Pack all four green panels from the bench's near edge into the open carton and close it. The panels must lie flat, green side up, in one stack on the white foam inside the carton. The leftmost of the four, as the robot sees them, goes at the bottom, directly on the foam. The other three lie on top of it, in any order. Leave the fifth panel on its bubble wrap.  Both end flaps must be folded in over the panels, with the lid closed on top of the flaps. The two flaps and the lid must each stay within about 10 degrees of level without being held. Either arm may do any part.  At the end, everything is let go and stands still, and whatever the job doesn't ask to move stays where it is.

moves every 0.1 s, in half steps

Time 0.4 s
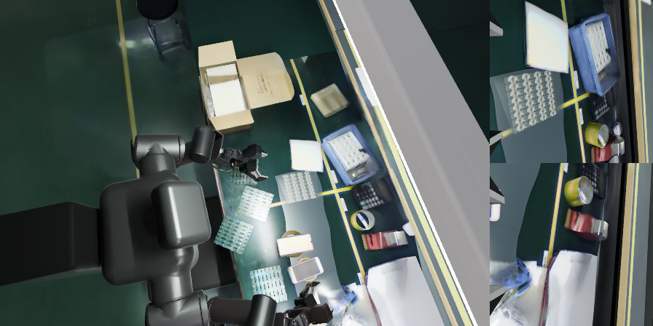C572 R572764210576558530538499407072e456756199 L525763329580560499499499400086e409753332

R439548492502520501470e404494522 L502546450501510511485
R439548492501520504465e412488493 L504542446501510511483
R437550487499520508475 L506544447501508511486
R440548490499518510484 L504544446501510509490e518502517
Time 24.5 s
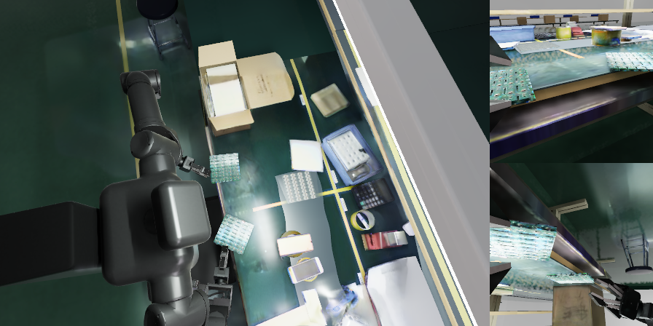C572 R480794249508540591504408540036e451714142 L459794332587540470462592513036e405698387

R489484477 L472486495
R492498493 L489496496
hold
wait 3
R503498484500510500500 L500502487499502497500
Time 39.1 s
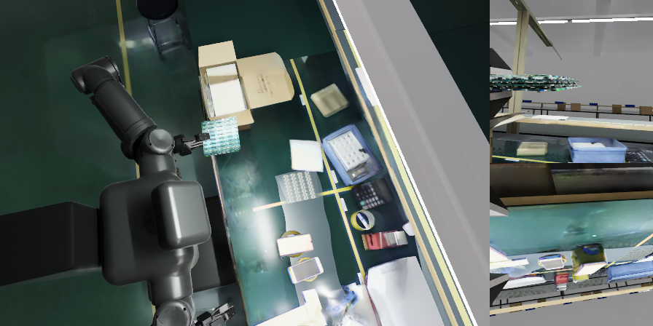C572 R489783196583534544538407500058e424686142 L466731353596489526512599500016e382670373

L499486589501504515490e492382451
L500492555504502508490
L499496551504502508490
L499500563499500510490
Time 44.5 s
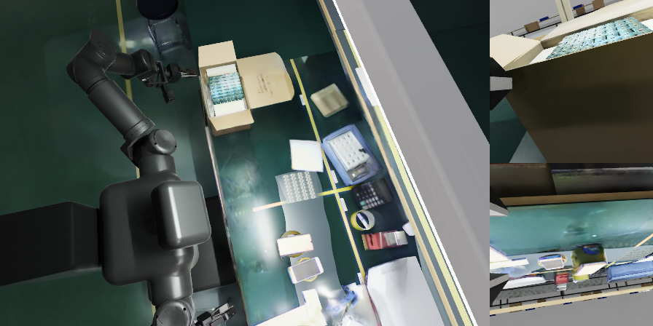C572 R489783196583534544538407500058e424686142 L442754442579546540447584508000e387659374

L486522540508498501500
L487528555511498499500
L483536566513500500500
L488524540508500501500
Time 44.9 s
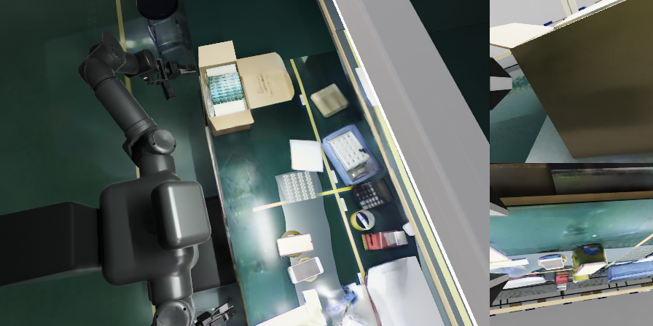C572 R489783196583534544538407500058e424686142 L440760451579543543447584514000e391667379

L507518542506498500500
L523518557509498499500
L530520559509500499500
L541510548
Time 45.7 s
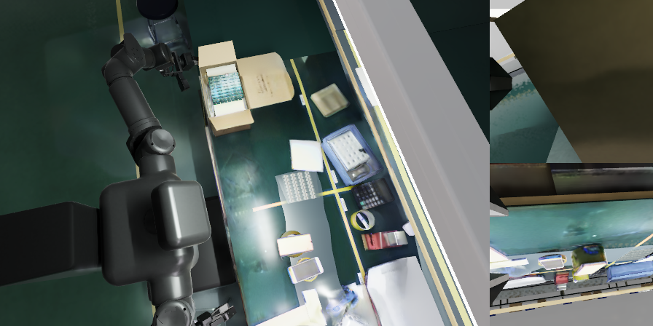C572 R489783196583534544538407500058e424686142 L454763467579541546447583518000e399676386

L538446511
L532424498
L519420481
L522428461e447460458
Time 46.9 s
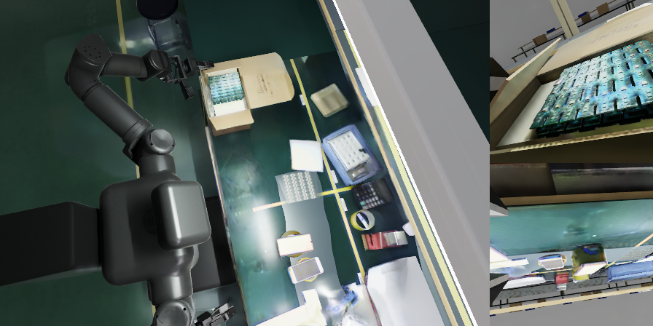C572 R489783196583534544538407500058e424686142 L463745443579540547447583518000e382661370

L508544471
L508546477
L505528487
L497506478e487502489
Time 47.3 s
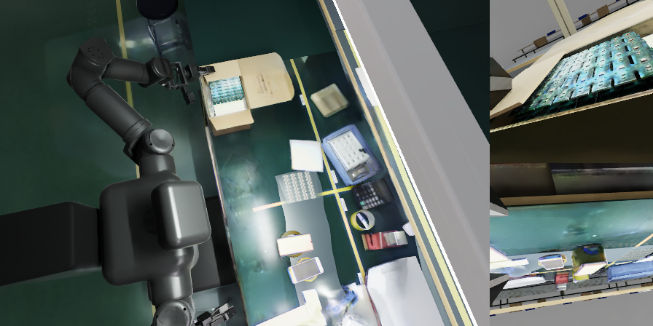C572 R489783196583534544538407500058e424686142 L464749441579539547448583519000e382663371

L500500500500500500500
L500500500500500500500
hold
hold
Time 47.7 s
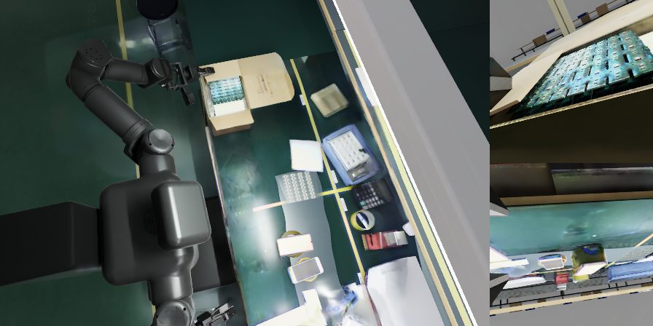C572 R489783196583534544538407500058e424686142 L464749440579540547447583519000e381663370

hold
hold
L491488476
L482474454497500501500
L477480439500502500500
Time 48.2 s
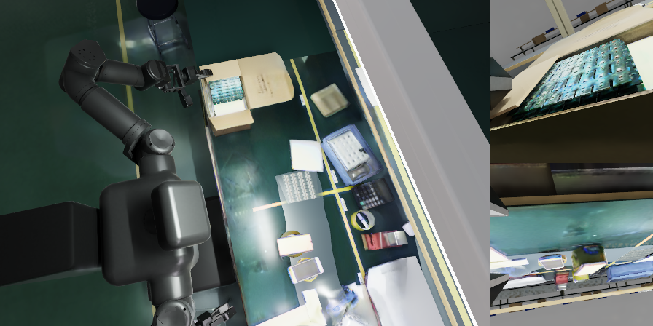C572 R489783196583534544538407500058e424686142 L462747436579541546447583518000e379661367

L481494432505506498500
L481504428505506498500
L485504457
L487508457503502499500
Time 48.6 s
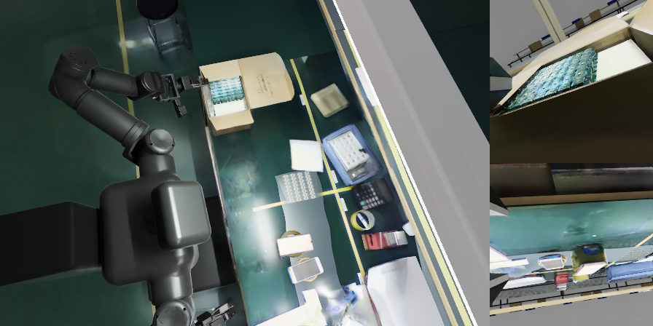C572 R489783196583534544538407500058e424686142 L458746423581538545448583523000e376658361

L486510442507504498500
L481514426506506496500
L488508456
L487510457503502499500
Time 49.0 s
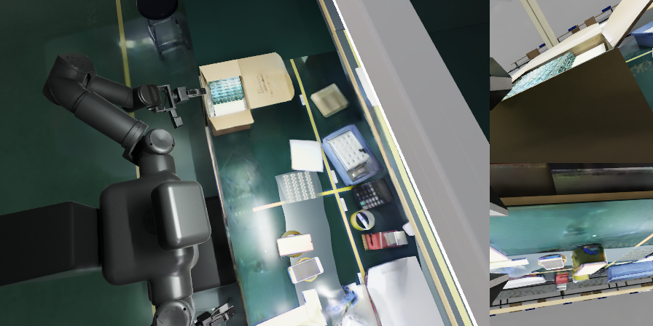C572 R489783196583534544538407500058e424686142 L456748412583535543451582528000e373657357

L486508442507504498500
L481514428506506496500e480508472
L488510456e486510480
L492512457501500498500
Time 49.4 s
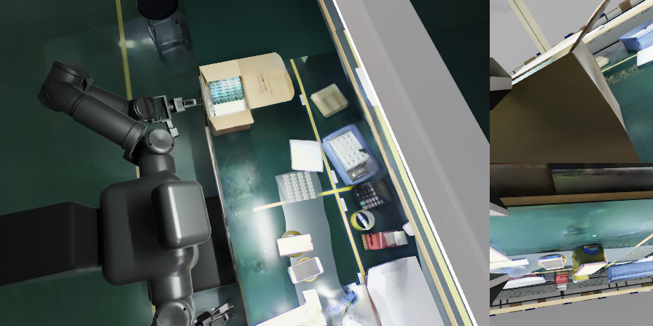C572 R489783196583534544538407500058e424686142 L453750402585532542453582533000e371658353

L495514441505502498500
L493520428503504497500
L494514456
L502518458
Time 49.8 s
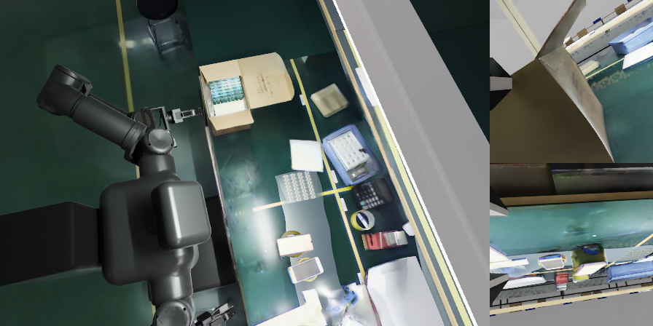C572 R489783196583534544538407500058e424686142 L452753390586530540455581537000e368662351

L511522444
L515530431501500498500
L509520456
L510522459
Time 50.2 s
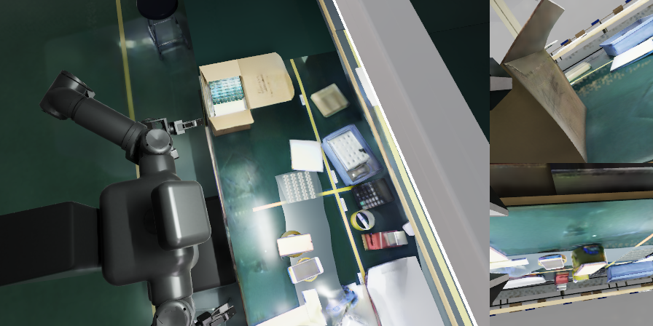C572 R489783196583534544538407500058e424686142 L454757379587529541455581538000e366669351

L516526446
L520532435
L514520460
L533512490496490499500
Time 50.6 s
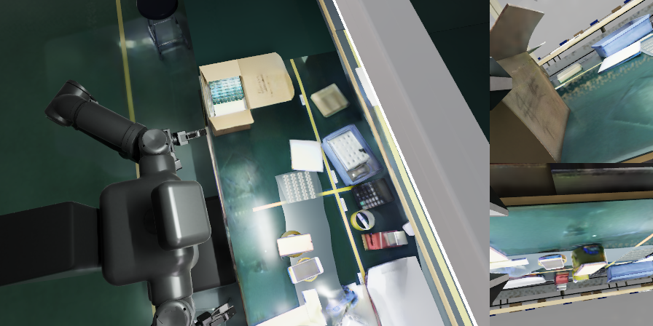C572 R489783196583534544538407500058e424686142 L457762371586530542454581537000e365678350

L559506508500482500500
L574500506499484496500
L571492514499484496500
L570486524499480497500
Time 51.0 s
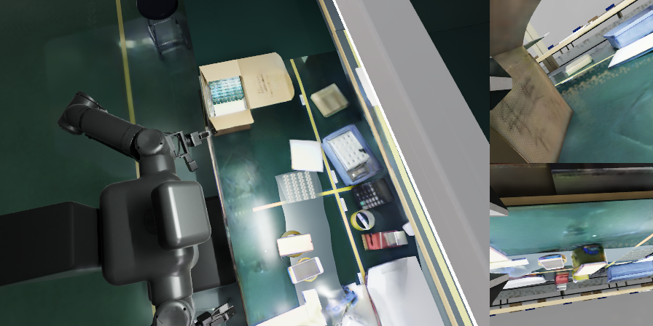C572 R489783196583534544538407500058e424686142 L468763373580531551449580532000e365691349

L569482528499480496500
L548454521502476494500
L526430515501472496500
L511422518497470497500
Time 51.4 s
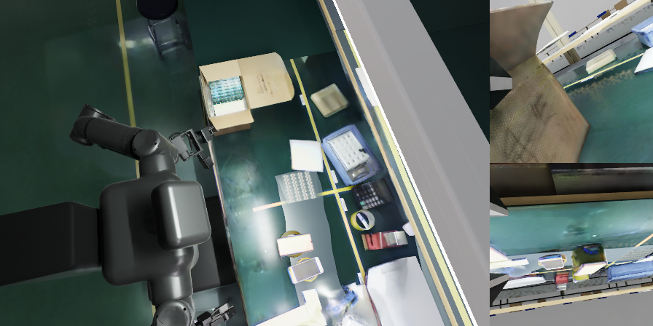C572 R489783196583534544538407500058e424686142 L477754378568531566443580520000e366705344

L502422526499470497500
L497438546499470497500
L493454563496472499500e516532510
L495470545498482499500e514516522
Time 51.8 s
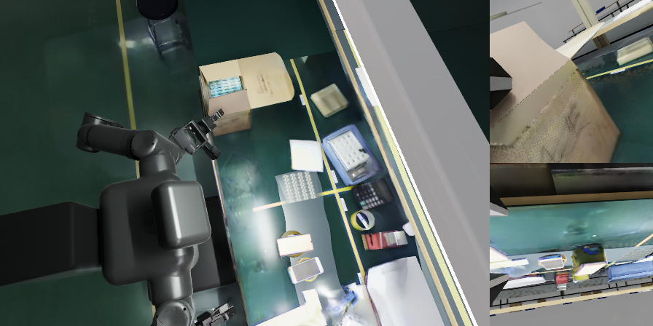C572 R489783196583534544538407500058e424686142 L475744387553534577440580506000e367711341

L496480547498486499500
L489492562495482502500
L492488548499486502500
L495506534500490500500
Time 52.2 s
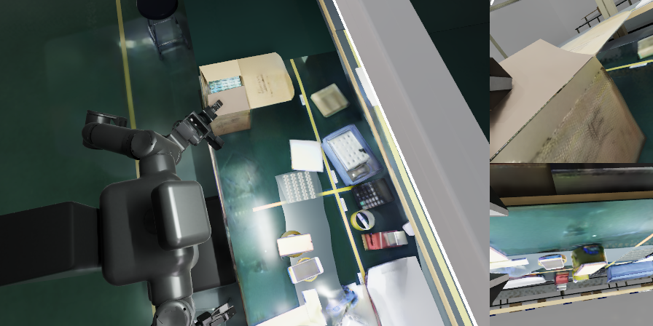C572 R489783196583534544538407500058e424686142 L473742395545537581438579498000e369713345

L490528535497490501500
L490538528500494500500
L492540516
L504514506503496499500
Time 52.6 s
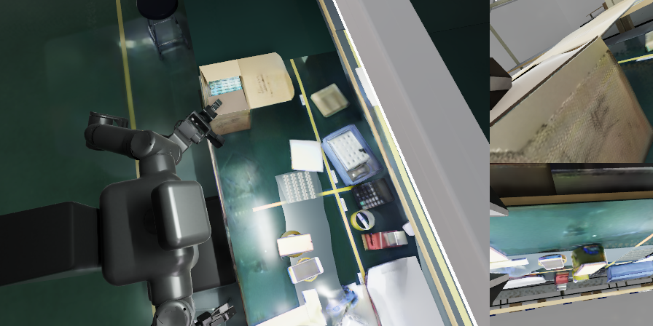C572 R489783196583534544538407500058e424686142 L472748400542537583439579496000e371716345

L516480501505492498500
L527458501508494496500
L529456502508494494500
L519470500506496496500
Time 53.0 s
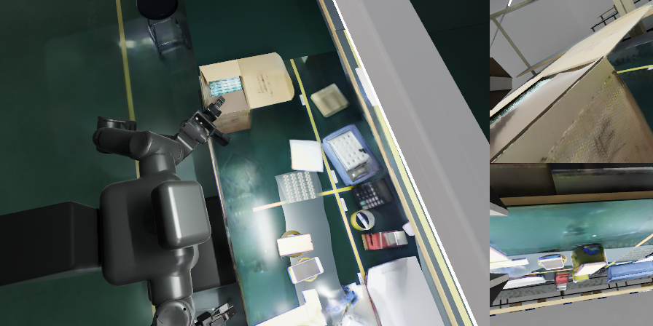C572 R489783196583534544538407500058e424686142 L475742400539532586440580497000e375723345

L509490499
hold
hold
hold
L531498496505498498500
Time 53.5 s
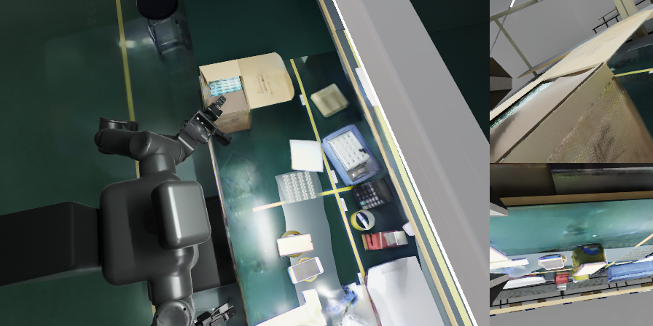C572 R489783196583534544538407500058e424686142 L477741400538531587441580497000e376724345

L560494491511496498500
L576498488512494496500
L575502486510494495500
L575504484508494494500
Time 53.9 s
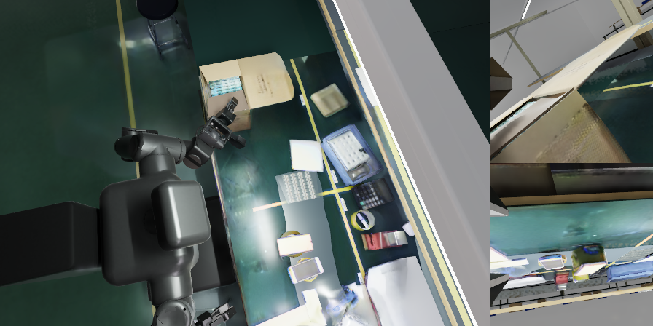C572 R489783196583534544538407500058e424686142 L491740397535522591442581502000e391741342

L552502490506496496500
L551510488503496497500
L557520482504494499500
L568524475504492499500
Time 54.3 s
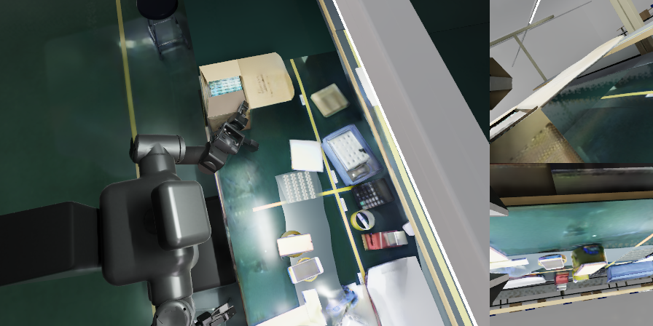C572 R489783196583534544538407500058e424686142 L502742394531518593443582503000e405750338

L548516483
L548520485503496499500e556518498
L555528483505494498500e566518499
L567534479505494498500
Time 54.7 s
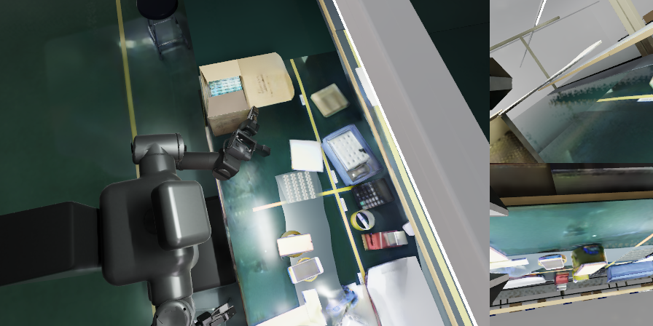C572 R489783196583534544538407500058e424686142 L512747390528515595444583503000e417755336

L545524486
L535536497e540504512
L532552505e540500518
L540564507502498501500
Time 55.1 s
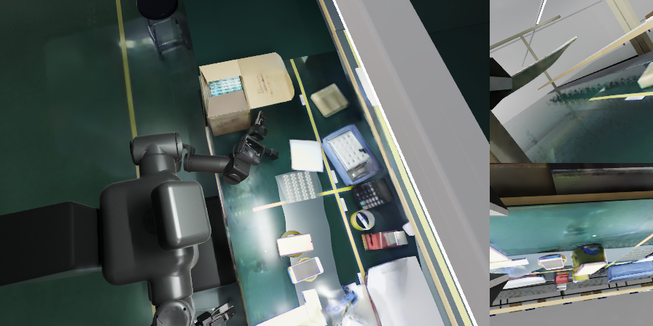C572 R489783196583534544538407500058e424686142 L519756390526514595445583503000e427756336

L526542505
L521540520e530496523
L520544539e532492536
L524546546
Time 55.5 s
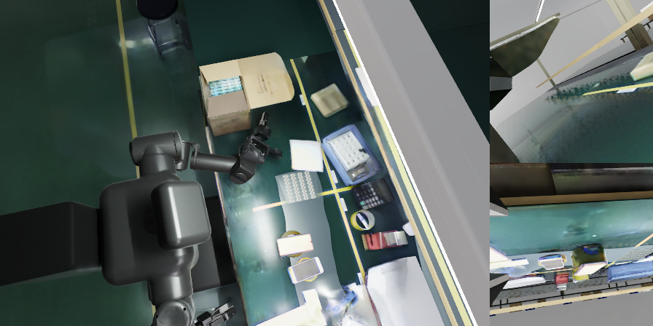C572 R489783196583534544538407500058e424686142 L524765395526514596445583502000e433756339

L517522555
L511500567
L507486577
L503490547
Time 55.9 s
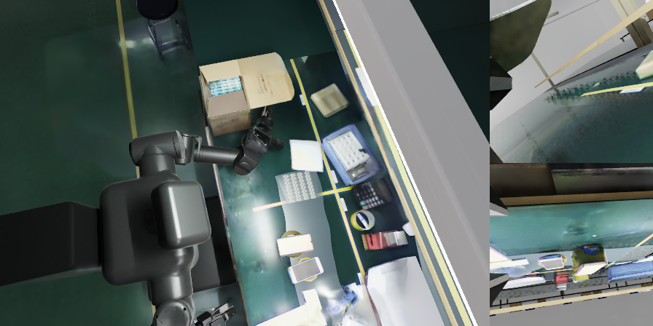C572 R489783196583534544538407500058e424686142 L526766407526514596445583503000e436754345

L502462526
L504434518
L497412516
L490412505
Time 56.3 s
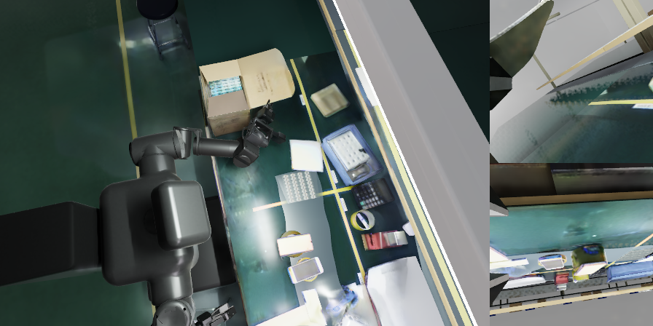C572 R489783196583534544538407500058e424686142 L527754410525515596444583502000e434751351

L473418499
L460422495
L444438491498502499500
L434448488494504500500
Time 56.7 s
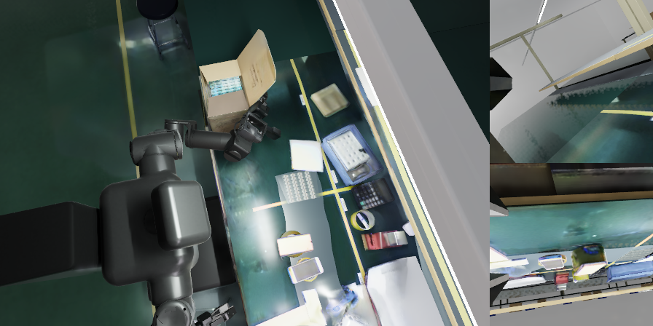C572 R489783196583534544538407500058e424686142 L518740408526516595444583501000e426747357

L429466486494504500500
L429478486496504499500
L448492491
L446498490e443492482
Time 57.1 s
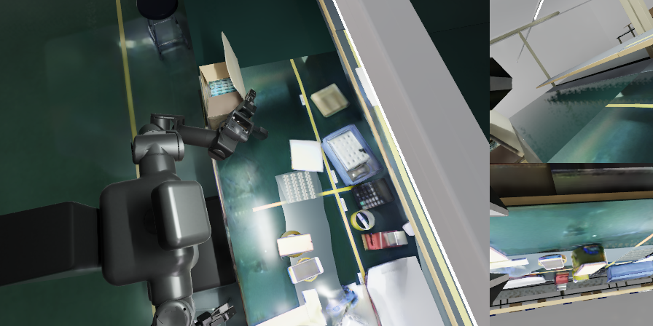C572 R489783196583534544538407500058e424686142 L506736405529519594445583500000e413743360

L434502488500500500500e431490474
L446508492
L446512492496500501500
L436512489494502500500
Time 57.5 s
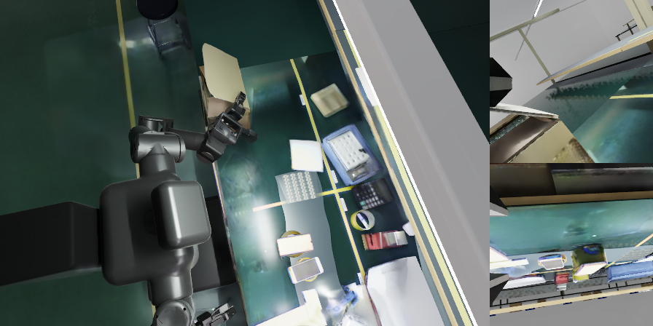C572 R489783196583534544538407500058e424686142 L495738402530521593445583499000e402740356

L448510492
L448516492495502502500e446474484
L438520489493502502500e437464480
L452518492
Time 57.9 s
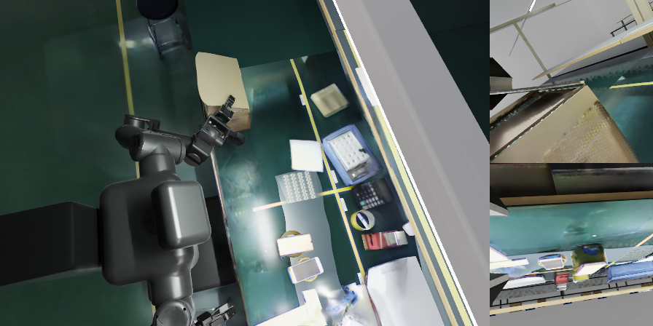C572 R489783196583534544538407500058e424686142 L485741400532524592444583497000e390734354

L461518495
L454522497498500499500
L450526498
L454530499497498503500
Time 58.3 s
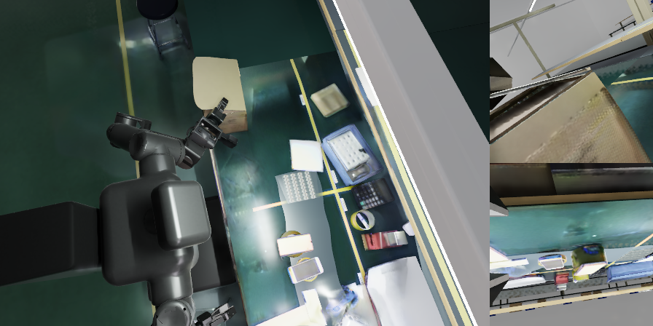C572 R489783196583534544538407500058e424686142 L479743399533524591446584498000e384729352

L456530500
L459528496
L473520497
L490512499
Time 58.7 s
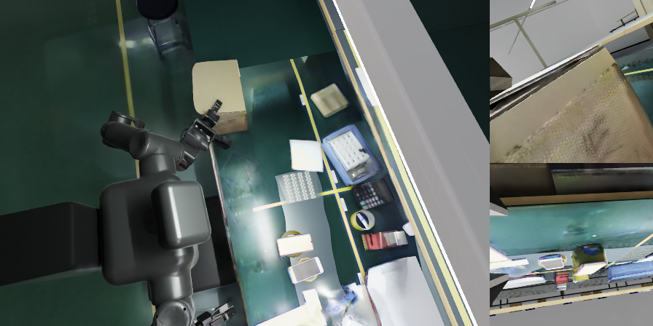C572 R489783196583534544538407500058e424686142 L472747398532525591445583497000e380725351

L499488491
L502470482
L505442472500500500528
L507428467500500500528e491510471
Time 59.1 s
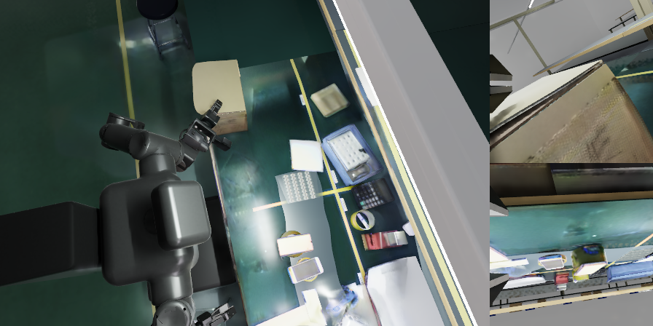C572 R489783196583534544538407500058e424686142 L472742395532526591444582496006e379725350

L506434470501500498540e496512475
L504446476499498497538
L504470489501500498528
L503486499501500498513
